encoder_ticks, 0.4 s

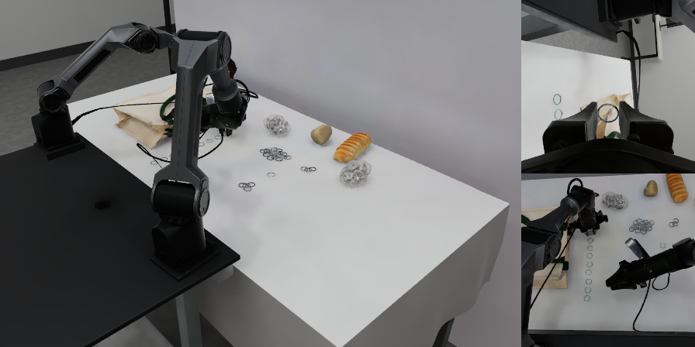R joints 28 120 -55 94 64 -46, 209 72 165, -26 89 -37, 9 41 91, 21. L joints -18 147 -113 9 61 -37, 475 185 16, 3 8 -100, -28 96 7, 21. Camera -383 -967 727, 56 64 -52, 75 -66 0
2363,3415,1417,3112,2775,1528,21,1846,3723,757,2145,2737,1626,21

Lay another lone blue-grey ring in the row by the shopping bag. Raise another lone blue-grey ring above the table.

2363,3415,1417,3112,2775,1529,17,1847,3724,757,2145,2737,1626,13
